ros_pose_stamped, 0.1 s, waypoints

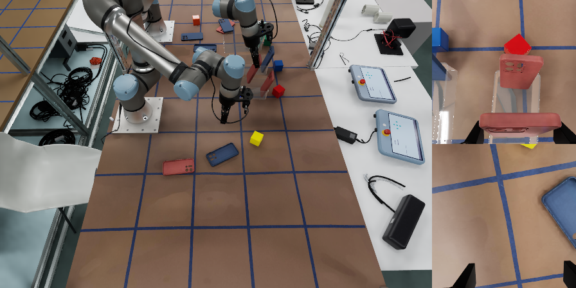R 461 -494 151, -10 2 -99, -15 -99 -1, 88. L 632 -209 219, 29 -1 -96, -1 -100 1, 73. Camera 431 -1136 1006, -1 50 -87, 100 -1 -1
right_pose: {position: {x: 0.4608, y: -0.4936, z: 0.1514}, orientation: {x: -0.996, y: 0.077, z: 0.053, w: 0.008}}
right_gripper: {position: 0.0884}
left_pose: {position: {x: 0.6317, y: -0.2088, z: 0.2189}, orientation: {x: 0.989, y: -0.004, z: 0.146, w: 0.007}}
left_gripper: {position: 0.0726}

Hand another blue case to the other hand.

right_pose: {position: {x: 0.4443, y: -0.5925, z: 0.1140}, orientation: {x: -0.991, y: -0.132, z: 0.018, w: -0.002}}
left_pose: {position: {x: 0.6384, y: -0.2166, z: 0.2157}, orientation: {x: 0.984, y: -0.049, z: 0.171, w: 0.008}}
left_gripper: {position: 0.0503}
